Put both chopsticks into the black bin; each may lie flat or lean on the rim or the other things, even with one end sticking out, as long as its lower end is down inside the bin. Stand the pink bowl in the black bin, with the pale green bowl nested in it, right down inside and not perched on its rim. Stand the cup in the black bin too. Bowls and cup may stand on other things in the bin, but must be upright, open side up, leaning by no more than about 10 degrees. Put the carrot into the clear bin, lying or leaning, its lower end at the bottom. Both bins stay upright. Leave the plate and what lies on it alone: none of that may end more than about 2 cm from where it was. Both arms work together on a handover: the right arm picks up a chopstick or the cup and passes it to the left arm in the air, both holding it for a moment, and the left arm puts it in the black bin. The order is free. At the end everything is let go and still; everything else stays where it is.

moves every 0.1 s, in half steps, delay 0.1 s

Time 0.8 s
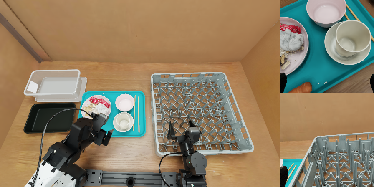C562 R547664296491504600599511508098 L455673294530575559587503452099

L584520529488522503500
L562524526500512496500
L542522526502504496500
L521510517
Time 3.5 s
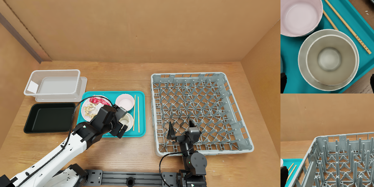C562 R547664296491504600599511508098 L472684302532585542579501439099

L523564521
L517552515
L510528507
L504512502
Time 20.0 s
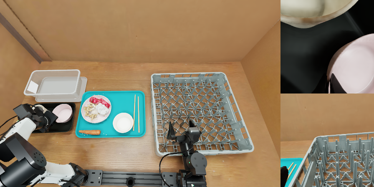C562 R547664296491504600599511508098 L373703311491591540563474573005

L487508489494494500496
L487508489494494500495
L485508489494494500495
L485508489494494500495
L485508489494494500495
L485508489496494500495
L487508489494494500495
L487508489496494500495
L487508489496494502496
L487508489496494500495
L487508489494494500495
L487508489496494500495
L487508489496494500495
L487508489496494500496
L487508489494494500495
L487508489494494500495
L489508491496496500495
L489506491496496502495
L489506491496496502527
L491508490496496502527
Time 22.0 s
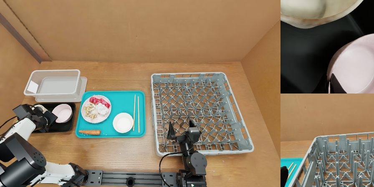C562 R547664296491504600599511508098 L372703311492591541563473573009

L492506492496496502518
L494506492
L494506494
L494506494
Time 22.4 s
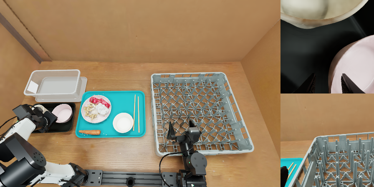C562 R547664296491504600599511508098 L372703311491591540562474574031

L493482490500498502500
L491456486504498506500
L495412482502498506500
L497370484502498506500
L528356494507510510500
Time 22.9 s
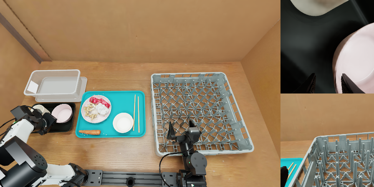C562 R547664296491504600599511508098 L375699306494593535560475576031

L556360499511522513500
L608406494509536512500
L638442500509548512500
L658476493506552508500
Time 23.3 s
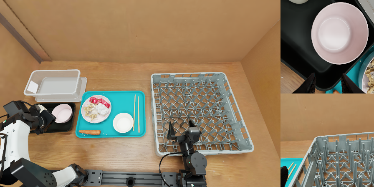C562 R547664296491504600599511508098 L384682304496593537566475571031

L667498480500550504500
L665502478500548502500
L661500476500544502500
L659500475500540502500
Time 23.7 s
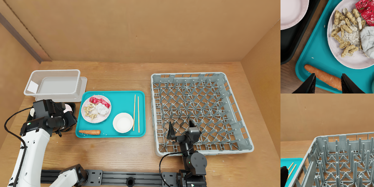C562 R547664296491504600599511508098 L416680303509592539587474541031

L657502475500538502500
L647506477500534502500
L635510482500530504500
L606526496500520504500
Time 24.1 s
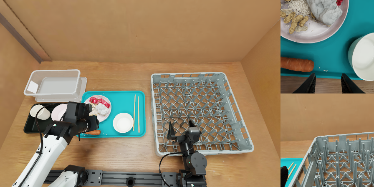C562 R547664296491504600599511508098 L445680299520592535596474514031

L581544507500512504500
L545550511
L523550509
L506530506
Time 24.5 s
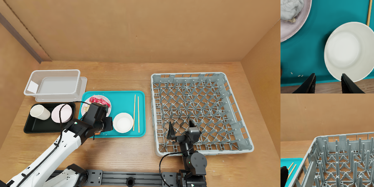C562 R547664296491504600599511508098 L459686300523591534596474504031

L500514502
L500504500
hold
hold
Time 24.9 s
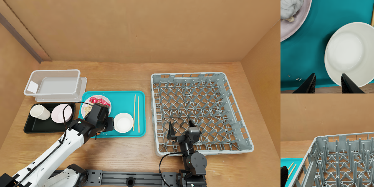C562 R547664296491504600599511508098 L459689301522592533597475506031

hold
L502526508
L505548516
L505566516
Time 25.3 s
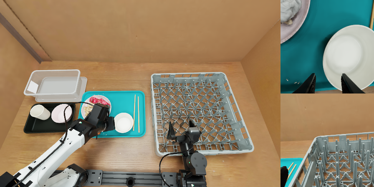C562 R547664296491504600599511508098 L460691302522591535597474505031

L505568514
L505554512
L502544508
L500526504498500502468
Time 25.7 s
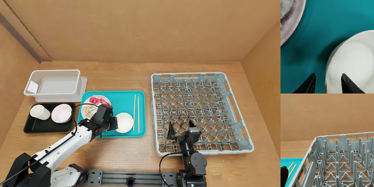C562 R547664296491504600599511508098 L462701305522591534597475506031

L498512500498500502468
L498502500500500500491
hold
hold
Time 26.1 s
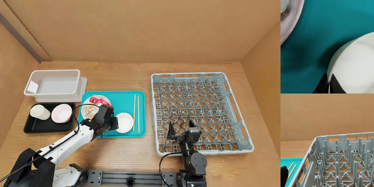C562 R547664296491504600599511508098 L462703305521592534597475506004

hold
L500480506504500500496
L505456512508500498496
L505412514506500498496
L509370521506500498496
L494338538512496495496
L474330542514492495496
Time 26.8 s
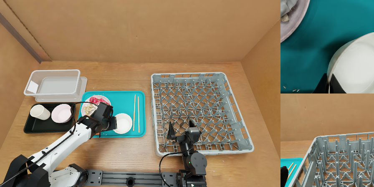C562 R547664296491504600599511508098 L461695303518594528597479507004

L420374535514478495496
L378412533516468495496
L349448523512462497496
L347460517510464497496
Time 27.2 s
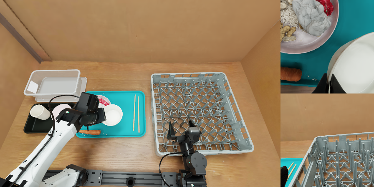C562 R547664296491504600599511508098 L445679308513593533595479524004

R472506498484500497460 L348470511508468498496
R442510497466500496460 L348474507508470498496
R414506495445504491473 L348472509508470498496
R414498497437518488491 L348472513508470500496
